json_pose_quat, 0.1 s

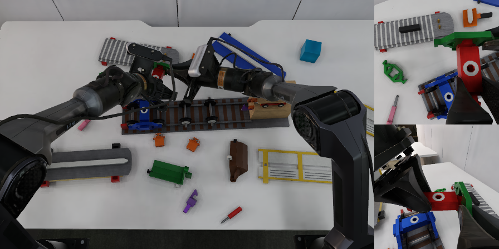R 459 39 148, 34 91 -25, 94 -34 1, 8. L 410 95 148, 49 -17 -86, -35 -94 -1, 26. Camera 11 5 845, 38 0 -92, -2 -100 -1
{"right": {"position": [0.459, 0.039, 0.148], "rotation": [0.346, -0.647, -0.456, -0.504], "gripper": 0.008}, "left": {"position": [0.410, 0.095, 0.148], "rotation": [0.040, 0.949, -0.171, 0.263], "gripper": 0.026}}

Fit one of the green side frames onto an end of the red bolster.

{"right": {"position": [0.461, 0.037, 0.141], "rotation": [0.346, -0.648, -0.457, -0.502], "gripper": 0.000}, "left": {"gripper": 0.000}}
